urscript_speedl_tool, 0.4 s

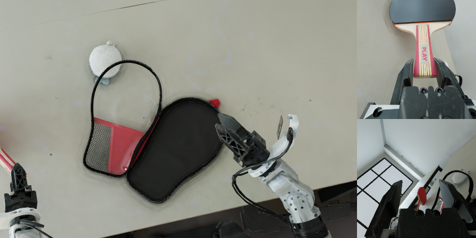R 83 737 268, -72 -34 60, 15 77 62, 61. L -356 876 202, -34 29 90, 32 -86 39, 34. Camera 949, 0 94 35, 100 0 0

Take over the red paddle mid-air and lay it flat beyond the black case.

speedl(in_tool([0.000, 0.000, 0.000, 0.00, 0.00, 0.00]), a=5) # right
rq_move(68) # right
speedl(in_tool([-0.037, -0.014, 0.013, 0.26, -0.09, 0.63]), a=5) # left
rq_move(255) # left
